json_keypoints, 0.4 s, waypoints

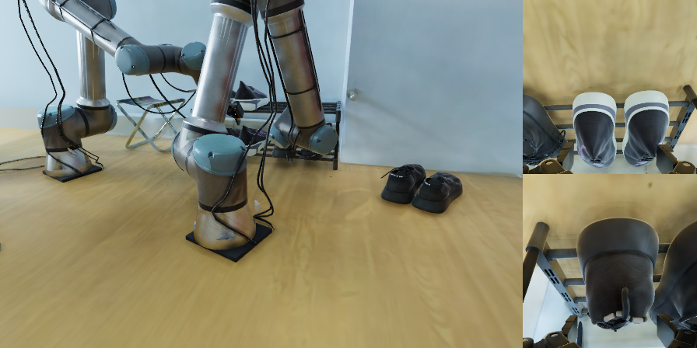R 574 -338 114, 76 24 -60, -31 95 0, 83. L 361 -94 179, 61 20 -77, -30 95 1, 87. Camera -482 -831 426, 76 53 -38, 57 -82 -1
{"right": {"points": [483.4, -366.9, 186.5, 590.2, -386.7, 114.0, 558.5, -288.5, 113.9]}, "left": {"points": [287.4, -117.8, 270.6, 344.9, -43.1, 179.0, 377.0, -145.4, 178.5]}}

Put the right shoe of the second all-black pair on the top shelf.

{"right": {"points": [454.6, -377.8, 208.7, 561.9, -397.9, 136.8, 530.2, -299.6, 136.2]}, "left": {"points": [287.7, -117.5, 270.8, 344.8, -42.8, 178.9, 377.1, -145.5, 178.6]}}
